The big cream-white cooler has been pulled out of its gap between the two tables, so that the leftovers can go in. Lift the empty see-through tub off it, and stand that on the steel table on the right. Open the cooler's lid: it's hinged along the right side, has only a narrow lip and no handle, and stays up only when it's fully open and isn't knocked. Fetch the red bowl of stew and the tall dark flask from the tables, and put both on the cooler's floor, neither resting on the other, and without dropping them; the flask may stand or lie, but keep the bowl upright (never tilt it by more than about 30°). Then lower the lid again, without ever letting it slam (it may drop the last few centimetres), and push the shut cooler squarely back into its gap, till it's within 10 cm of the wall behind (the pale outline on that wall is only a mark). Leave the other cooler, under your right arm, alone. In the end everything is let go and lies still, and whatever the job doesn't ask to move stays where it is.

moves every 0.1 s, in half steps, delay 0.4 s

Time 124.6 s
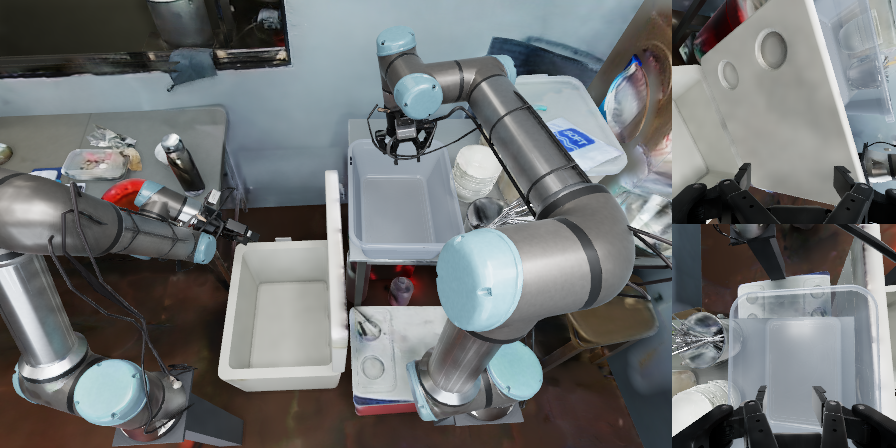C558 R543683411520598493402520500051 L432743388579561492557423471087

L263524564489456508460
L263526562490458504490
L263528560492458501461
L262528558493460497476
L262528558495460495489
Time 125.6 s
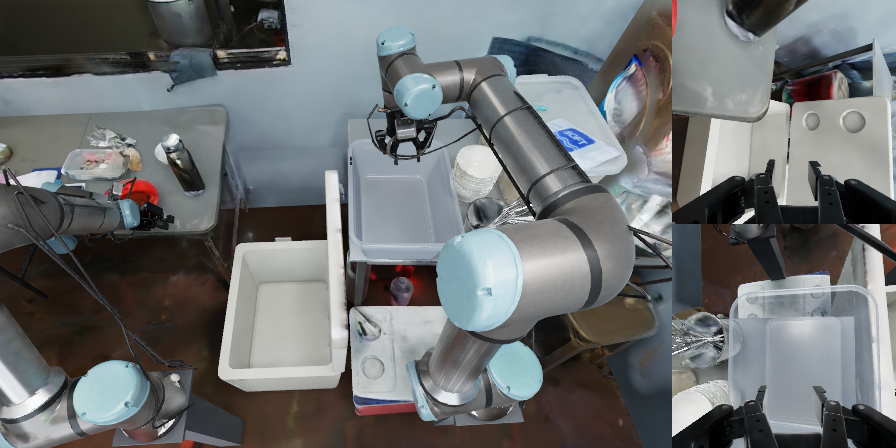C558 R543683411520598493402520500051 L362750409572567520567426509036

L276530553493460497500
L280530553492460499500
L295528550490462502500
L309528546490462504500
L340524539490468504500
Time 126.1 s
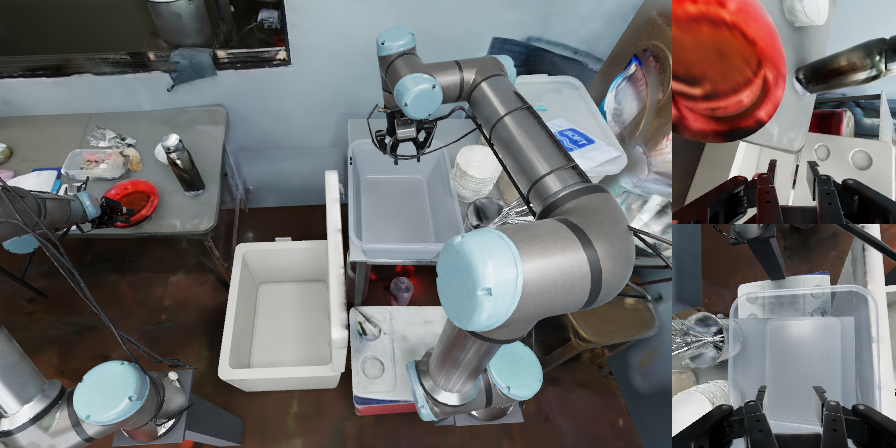C558 R543683411520598493402520500051 L327753417568565533561424523036

L367522532490472504500
L410516521494482503500
L443512511496488503500
L468508505498494500500
L484506503
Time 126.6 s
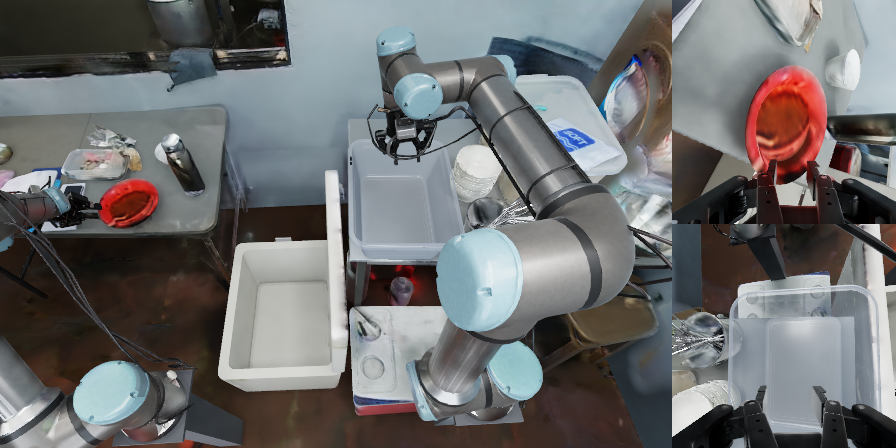C558 R543683411520598493402520500051 L299757425560568542556426538036

L492504501
L498504500
L500504498
hold
hold
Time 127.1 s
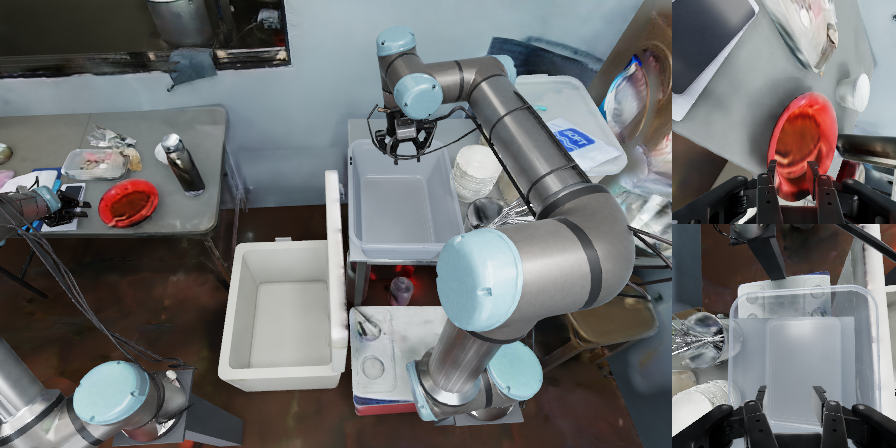C558 R543683411520598493402520500051 L292758426558569544555427542036

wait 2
L504524497506500501500
L505548495514500500500
L515568504516500499500
L526584512518500499500
L538582524514500498500
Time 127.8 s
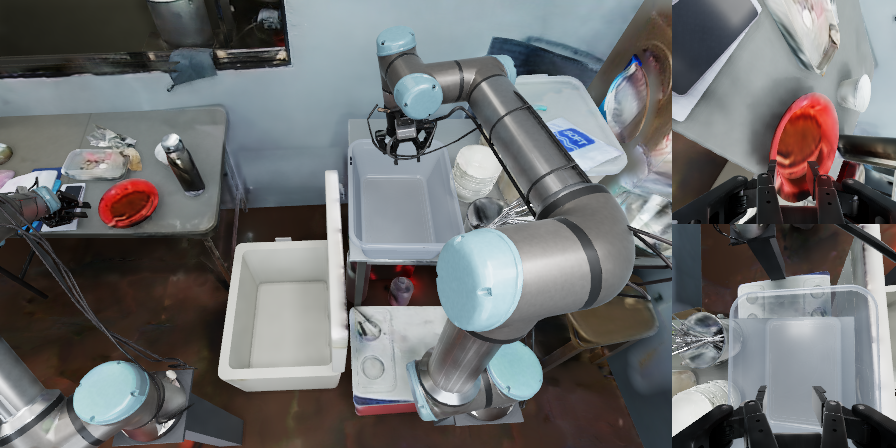C558 R543683411520598493402520500051 L291759426558569544554427542036

L548578535510500498500
L551566540
L549558540
L535540531502500500464
L524524520500500500464
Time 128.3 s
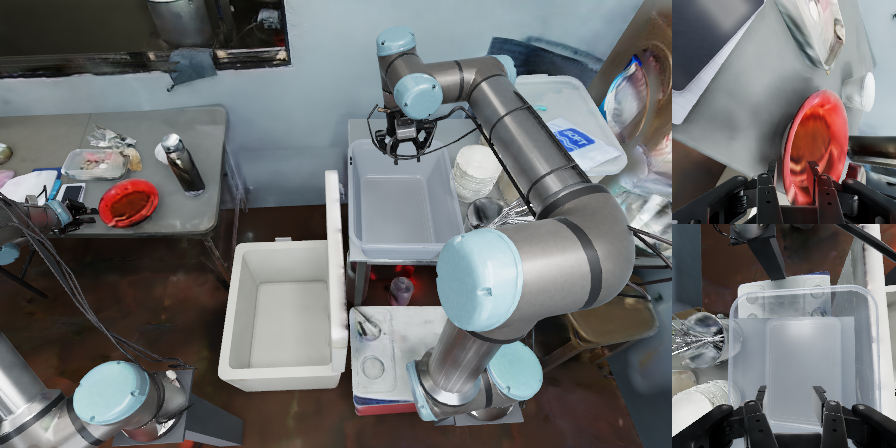C558 R543683411520598493402520500051 L295769428558565549554424536036

L514514512500500500464
L507506507
L505502505500500500476
L503500504500500500492
L501498504500500500495
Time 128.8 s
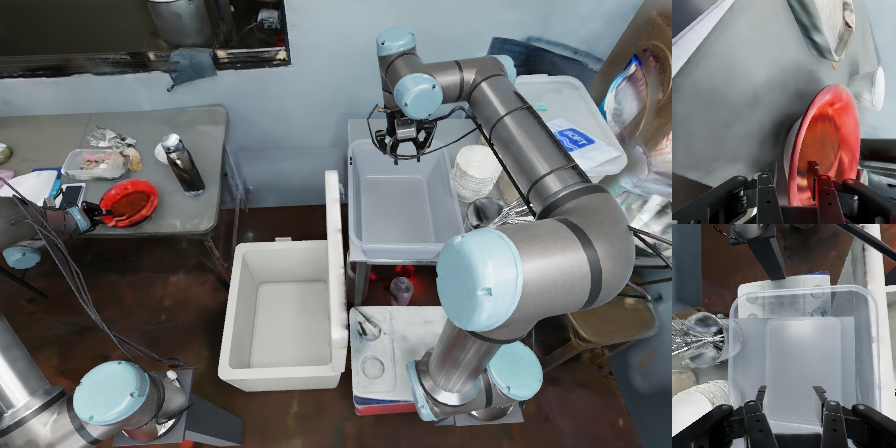C558 R543683411520598493402520500051 L300776432558564550554423535024

L500498502500500500495
L500476500498500500495
L500454498494500501495
L508428487490500502495
L514406473486500502495
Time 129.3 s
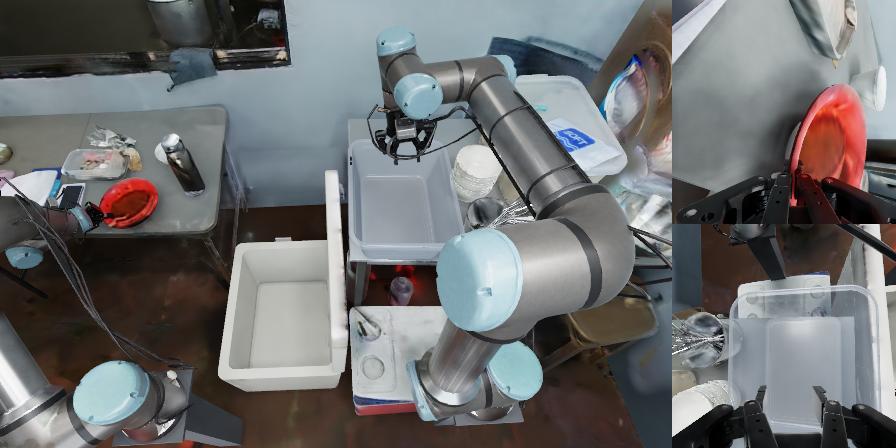C558 R543683411520598493402520500051 L301777432558564550553423536005

L519410466484500503495
L522416462484500503495
L517440469488500502495
L513460478492500501495
L506478487
L503488493
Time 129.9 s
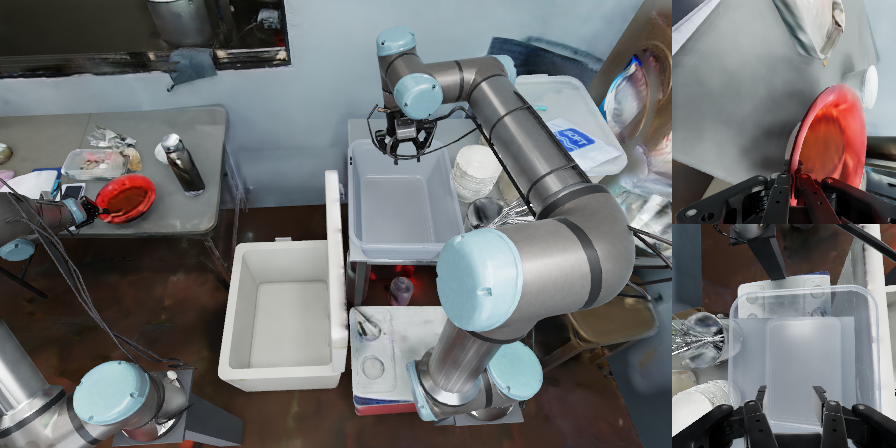C558 R543683411520598493402520500051 L302766430558567546554426540005

L501494496
hold
hold
L498504502
L498504502
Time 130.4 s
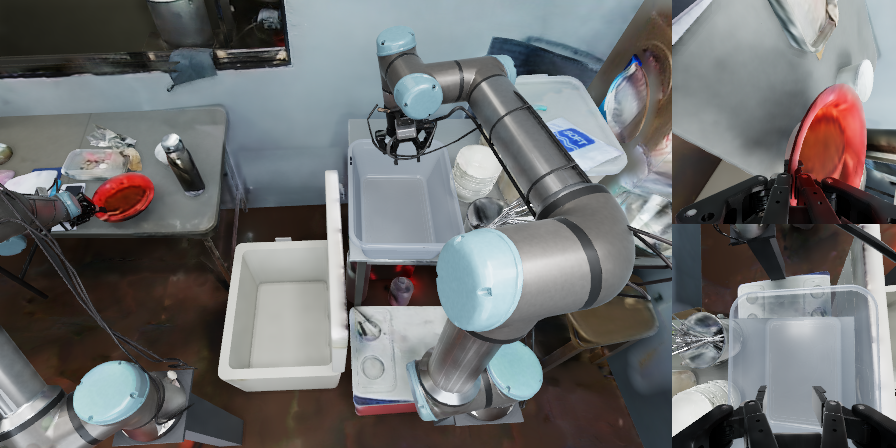C558 R543683411520598493402520500051 L304761427557569543555428543005

L498504502
L498504502
hold
hold
hold
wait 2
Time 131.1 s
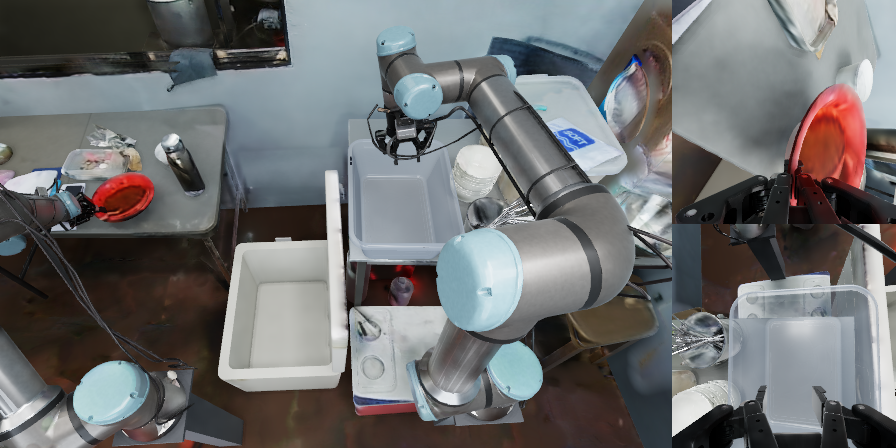C558 R543683411520598493402520500051 L304761427557569544555428543005

hold
L524502486500502500495
L546506472500506500495
L583514450500512500495
L613518435502518500495
L640524418502530500495
L661530404502540500495
L672534399502554498495
L677538396502566498495
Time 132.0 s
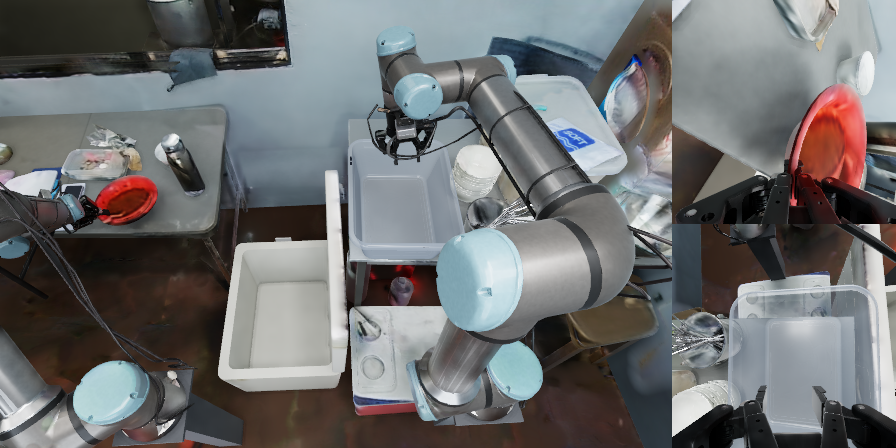C558 R543683411520598493402520500051 L310763423559569542556428541005

L682540399500582498495
L684542400499594496495
L687544406499610496495
L690546410499620494495
L699550414499628494495
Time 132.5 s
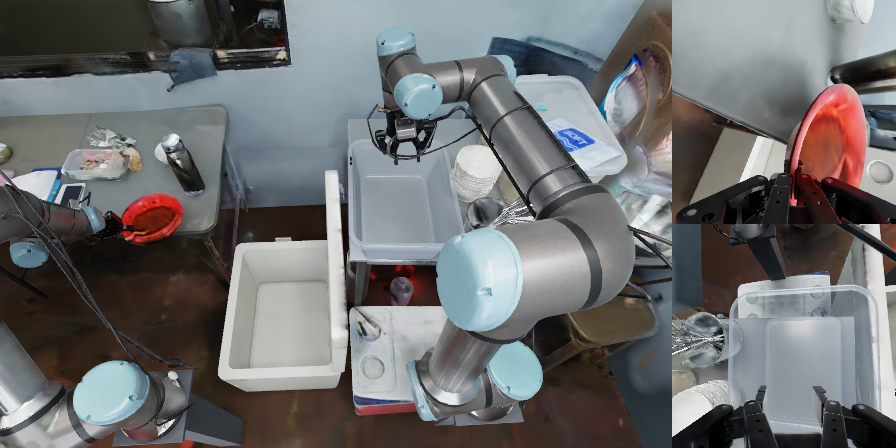C558 R543683411520598493402520500051 L335768409568569526564427525005

L705556417499632494495
L713574418499628496495
L720588421502624498495
L719612427502610500495
L718630433504596501495
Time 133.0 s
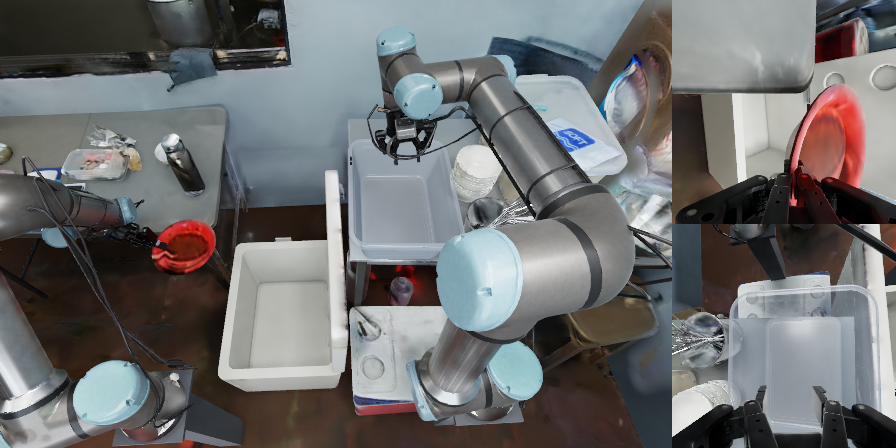C558 R543683411520598493402520500051 L364775396572567483566426485005

L709650443505578503495
L701664450507564505495
L688678461507550507495
L677686467509540507495
L662696473509530507495
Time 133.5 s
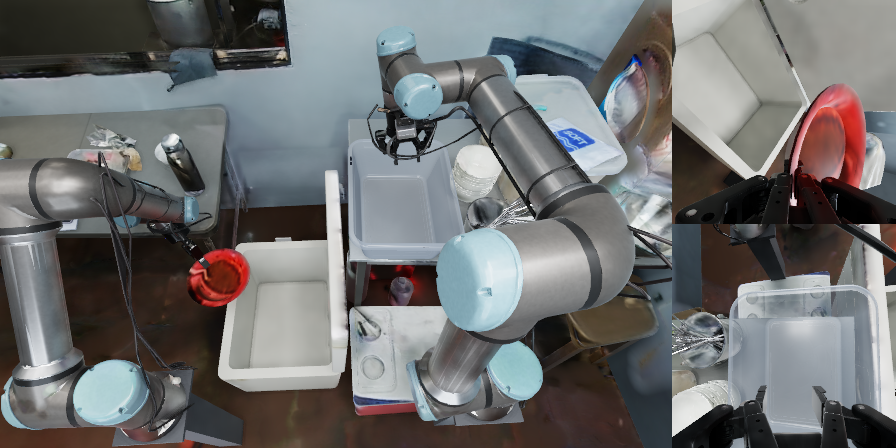C558 R543683411520598493402520500051 L397790386551568447546426451005

L648702477509524507495
L627710481507518505495
L610714482507516505495
L586720484505510503495
L571722486502508502495
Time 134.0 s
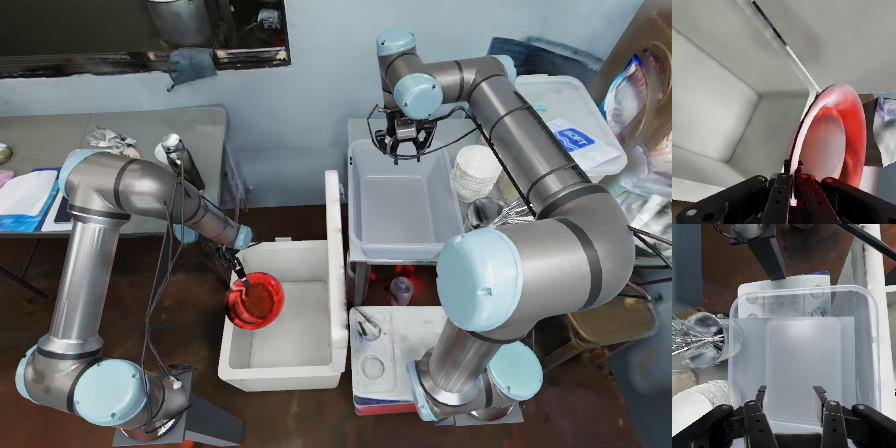C558 R543683411520598493402520500051 L423818382536571440536430438005

L555724487
L543724489
L537724490
L533724490
L531726491
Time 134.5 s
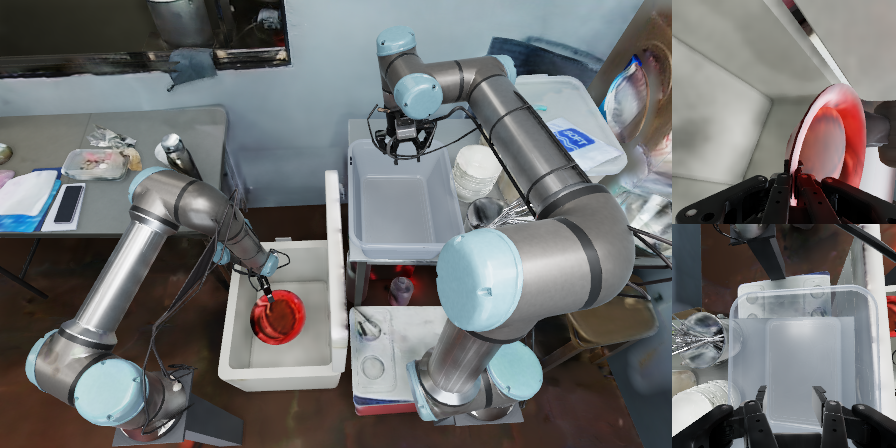C558 R543683411520598493402520500051 L438850380531574440533432434005

L531726489
L531726489
L531724489500498502495
L529718489
L527710489
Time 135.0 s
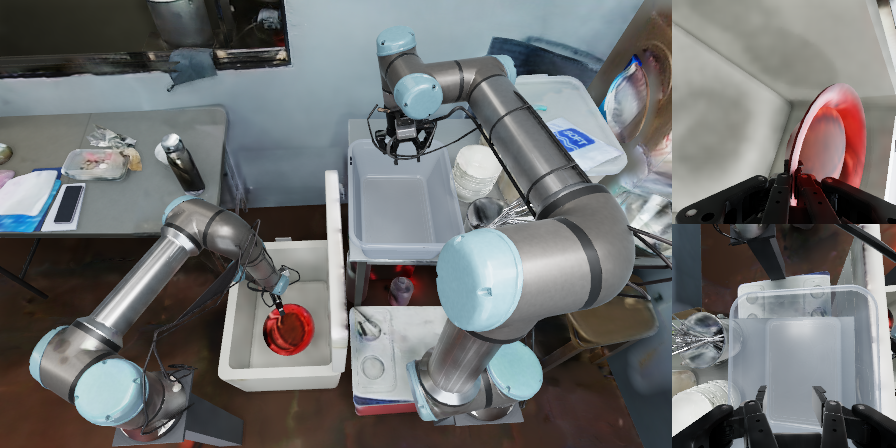C558 R543683411520598493402520500051 L443884379530574440532432434005

L521684490
L514658489
L509622490
L505594493
L503560493
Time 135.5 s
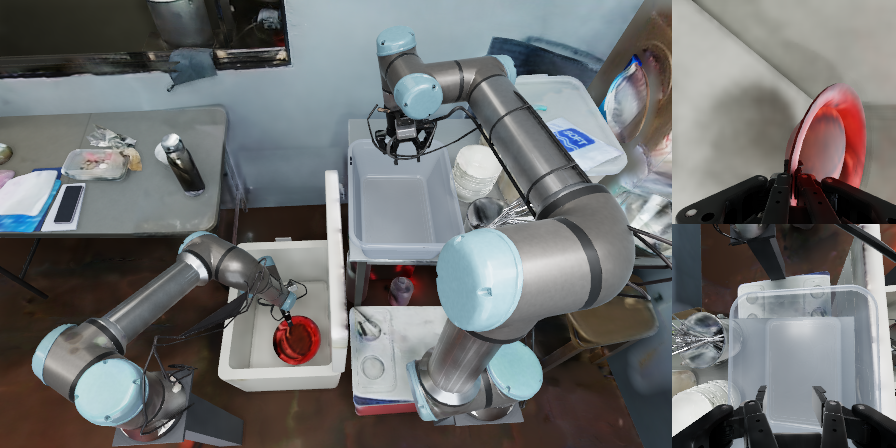C558 R543683411520598493402520500051 L448917379530574440533433434005

L501536496
L501520496
L499510496
L499506496
L499504496
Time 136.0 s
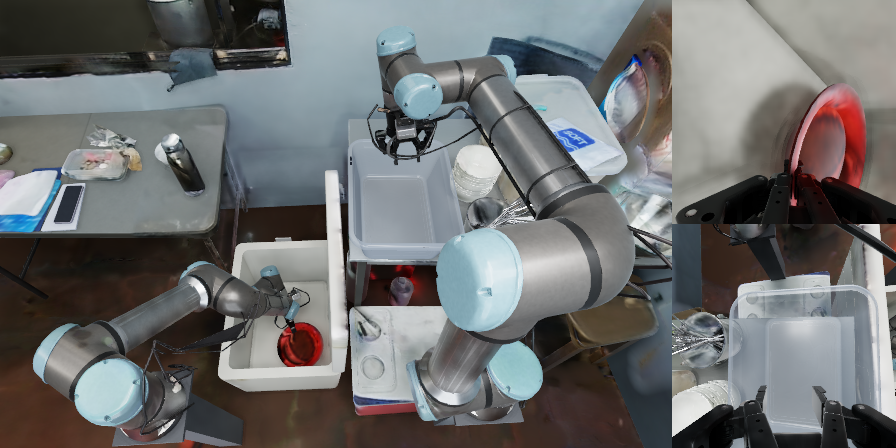C558 R543683411520598493402520500051 L449932378531574440533433434005

L499504496
L499502496
L499502496500500500535
L497502496500500500535
L497502496500500500535
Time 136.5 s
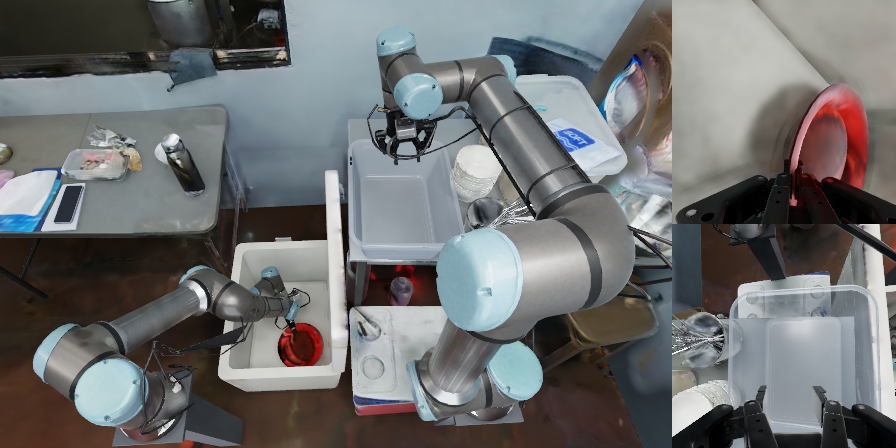C558 R543683411520598493402520500051 L449933378531574440533433434005

L497502496500500500535
L497502496498500500525
L499502496498500500510
L492480512507500505500
L485460529518500509500
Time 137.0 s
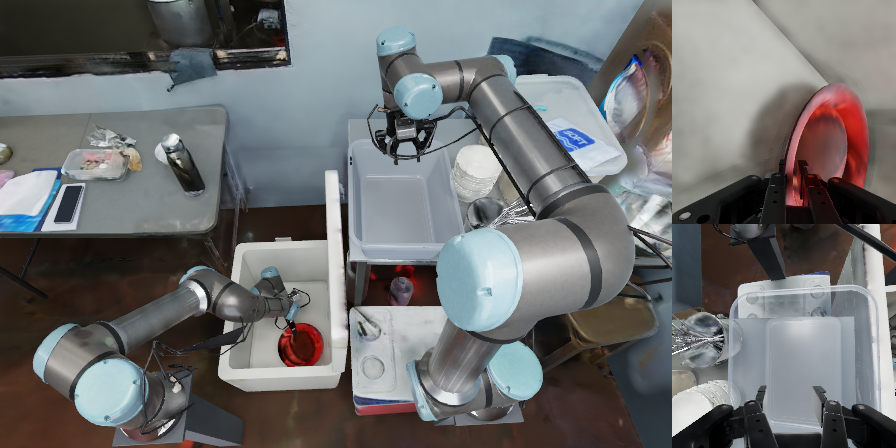C558 R543683411520598493402520500051 L449933378531574440533433434030

L476420549531500515540
L472384565540500520540
L469340570547500525540
L469306570551500526540
L467280572551496528535
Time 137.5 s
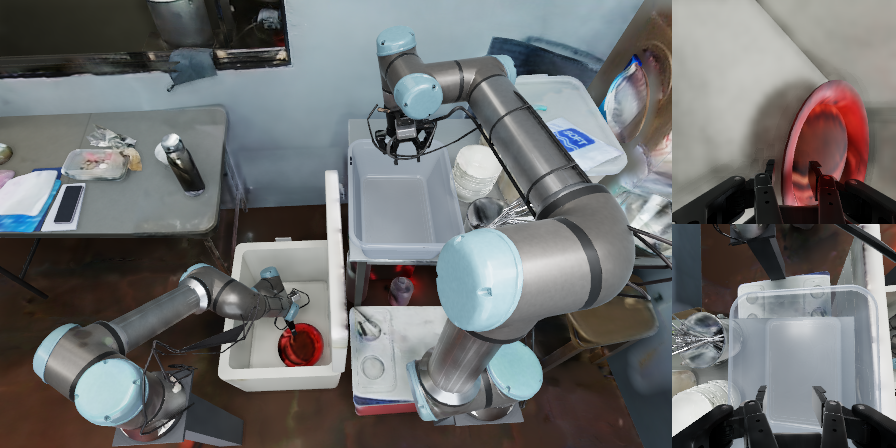C558 R543683411520598493402520500051 L448931379529577443535436432040

L468262574549492526520
L464252579543484525507
L463246585536478522507
L462244589530472521500
L461242594525466518500
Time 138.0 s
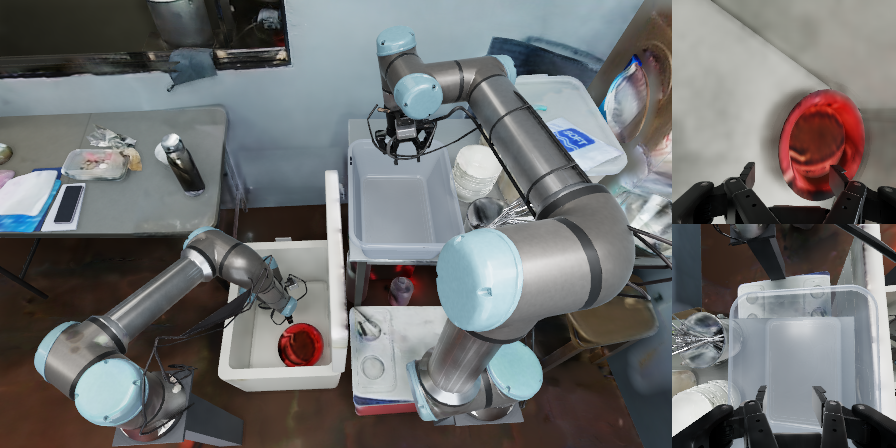C558 R543683411520598493402520500051 L443906390518591463542459419080

L459242596521462517500
L457242596521460517500
L455242597519458515500
L451242597517456515500
L443244597515450516500
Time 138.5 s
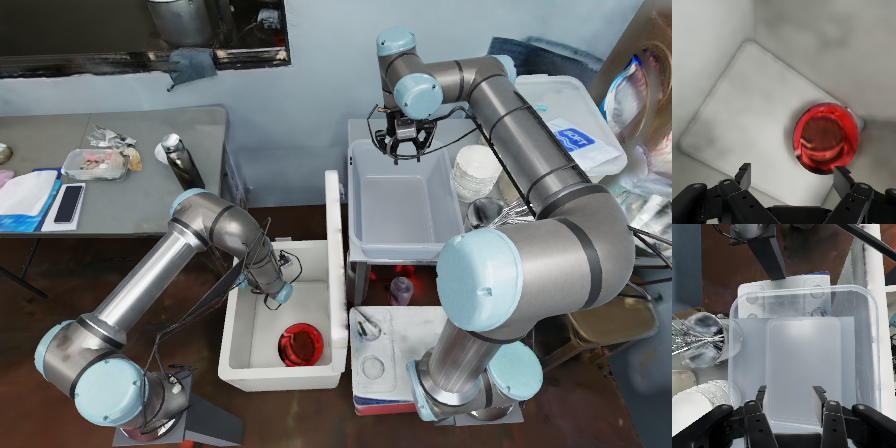C558 R543683411520598493402520500051 L437868403511598481556478420087

L437246598514444514500
L427248595512438514500
L421250596512432512500
L411254596510424511500
L404256595508418509500
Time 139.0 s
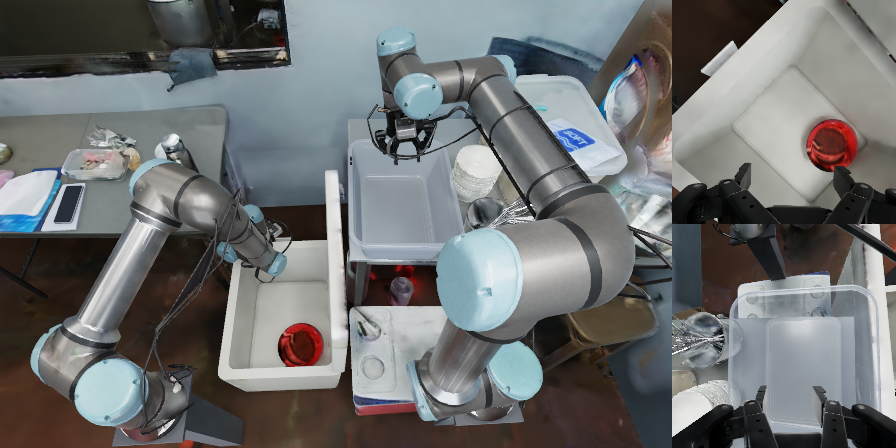C558 R543683411520598493402520500051 L430830418506599492575490434087

L394260595505412507500
L386262594505406505500
L378266593503400504500
L371268592503396504500
L367270593502392502500
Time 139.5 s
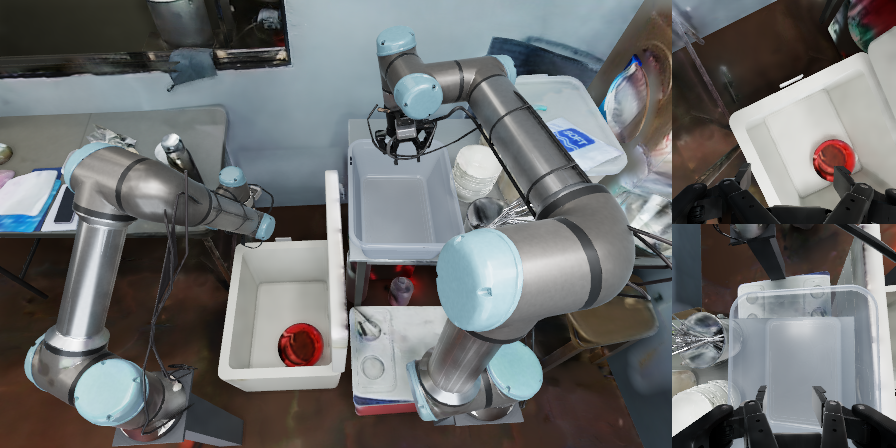C558 R543683411520598493402520500051 L418794432502600498594498467087

L363272592500388502500
L361272592500388500500
L361274592500386500500
L359278590502392500500
L357284591502398500500
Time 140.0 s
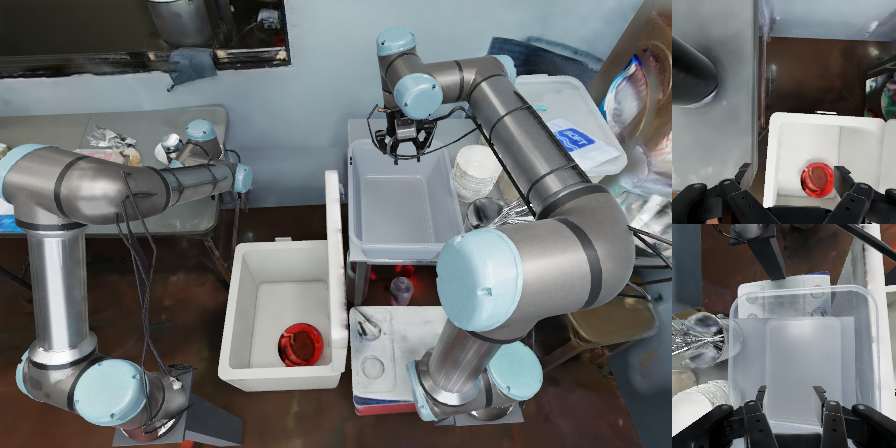C558 R543683411520598493402520500051 L399760446500600499598500519087

L360308584502418500500
L363332578500438500500
L381374562500460500500
L399404551500476500500
L431438534500488500500
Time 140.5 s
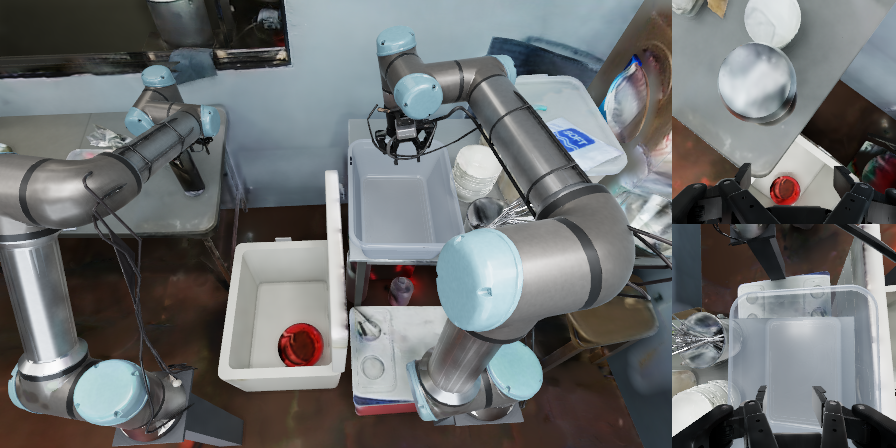C558 R543683411520598493402520500051 L378727461500600500573500569087

L457464521500494500500
L478480512
L489490506
L494496503
hold
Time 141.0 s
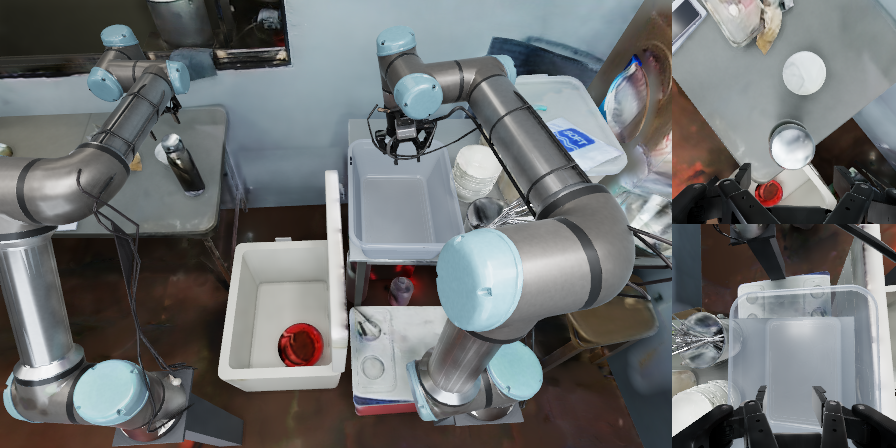C558 R543683411520598493402520500051 L363712469500600500560500580087

hold
hold
hold
hold
L504522501
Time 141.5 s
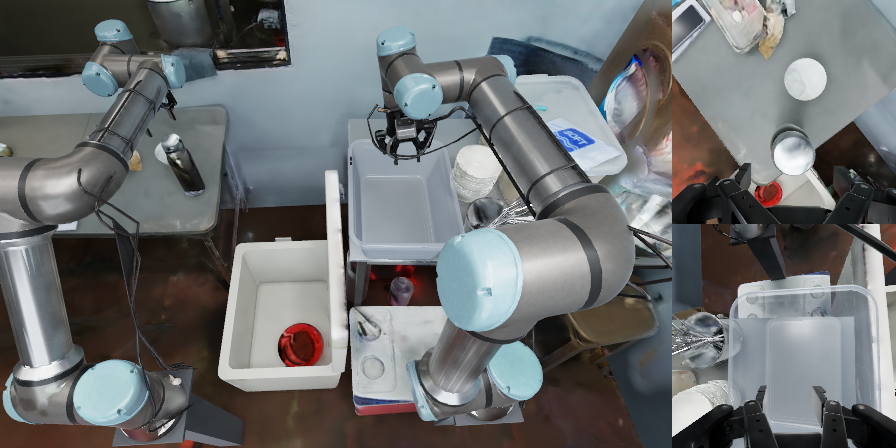C558 R543683411520598493402520500051 L361710470500600500560500580087

L507542503
L509568503500498502500
L511588502
L509596503
L506598501
L504588501
L504580499
L502558500500500500460
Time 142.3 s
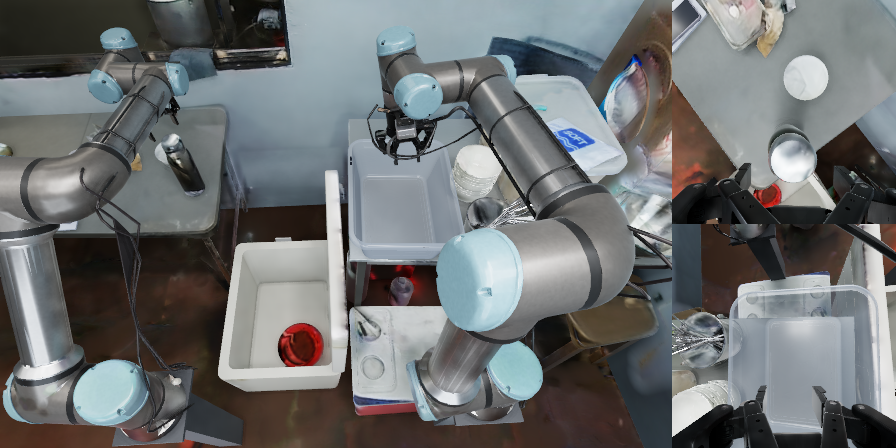C558 R543683411520598493402520500051 L362718470500600500559500581087

L502538500500500500460
L502522500500500500460
L502512500
L502506500500500500460
L502498498500500500460
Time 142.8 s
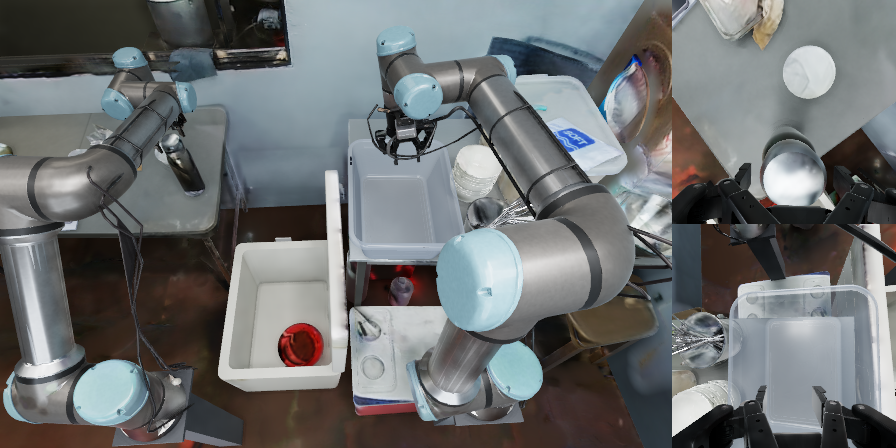C558 R543683411520598493402520500051 L362730470500600500559500581087

L509472494500500500460
L515448493500500500460
L521428490
L523412494
L519428495
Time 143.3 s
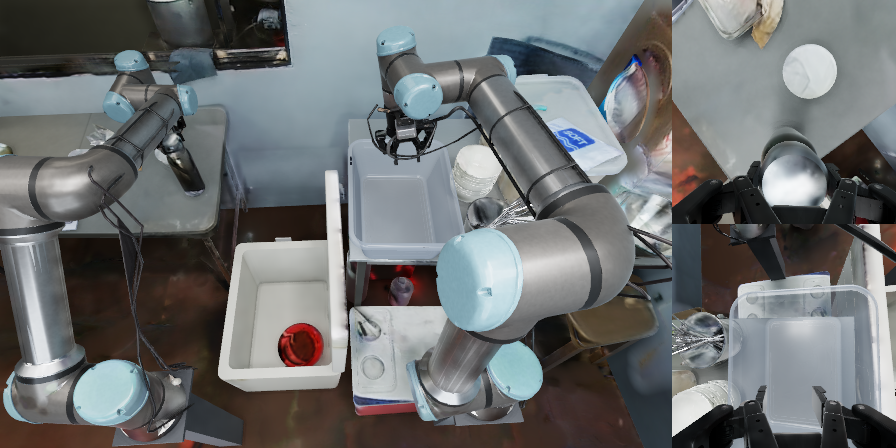C558 R543683411520598493402520500051 L362731470500600500559500581070

L514448498
L508466499
L504478499
L504484499
L502488502
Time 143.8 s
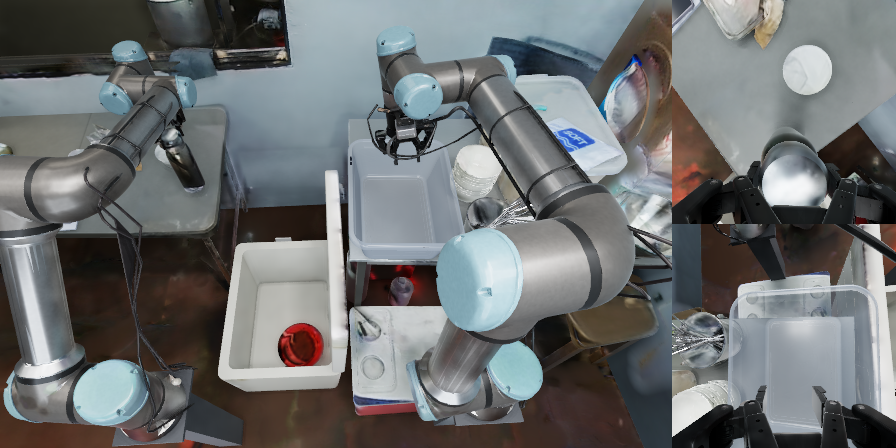C558 R543683411520598493402520500051 L365722469500600500559500581070

L502490502
L502494502
hold
hold
hold
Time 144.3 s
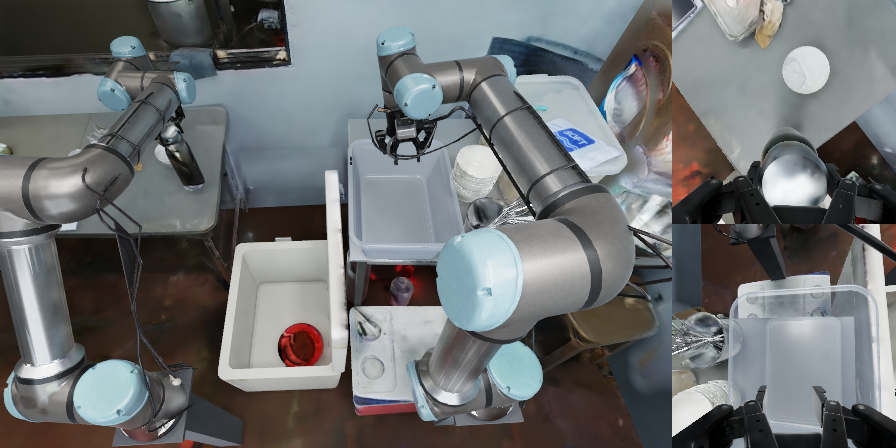C558 R543683411520598493402520500051 L366720469500600500559500581070

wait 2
L523502490
L547502478
L593502460500498500490
L629502444500496500490
L664508428500494500490
L687514416500492500490
